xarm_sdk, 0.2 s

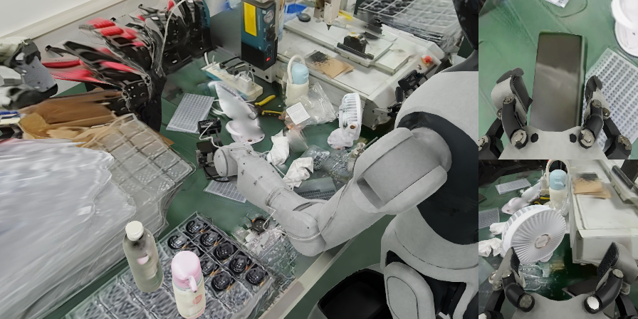R 359 -244 195, 96 15 -25, 15 -99 1, 120. L 606 255 47, 75 -15 -64, -27 -96 -9, 83. Camera -245 772 1075, 55 -41 -72, -60 -80 0
right.set_servo_cartesian([359.0, -244.3, 195.4, 176.9, -75.5, 11.9])
right.set_gripper_position(850)
left.set_servo_cartesian([606.4, 254.5, 47.3, -172.1, -49.9, -21.9])
left.set_gripper_position(589)

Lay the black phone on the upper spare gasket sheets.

left.set_servo_cartesian([580.7, 231.8, 44.0, -171.2, -49.5, -33.6])
left.set_gripper_position(304)
